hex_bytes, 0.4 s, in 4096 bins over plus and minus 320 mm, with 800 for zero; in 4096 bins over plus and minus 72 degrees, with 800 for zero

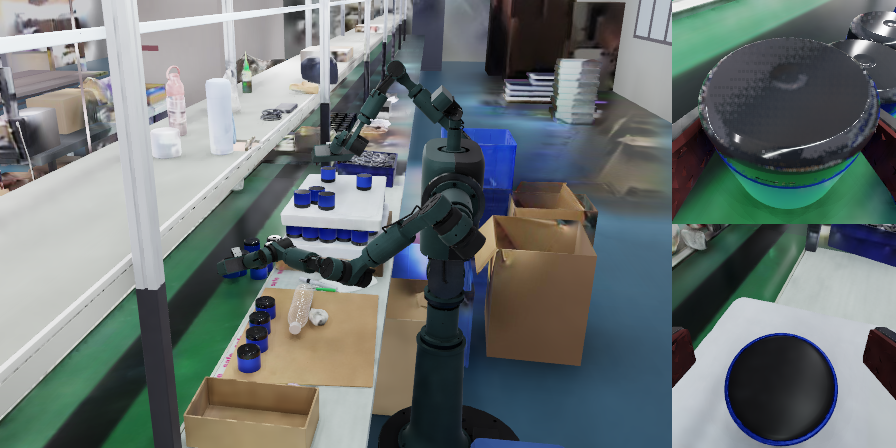R -30 621 2406, -18 53 83, 98 0 22, 76. L -345 857 1932, -49 45 74, 83 0 55, 58. Camera 897, 0 34 94, 100 0 0

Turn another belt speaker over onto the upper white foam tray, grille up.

8008008008008008001FF88D8067C08008008007C6
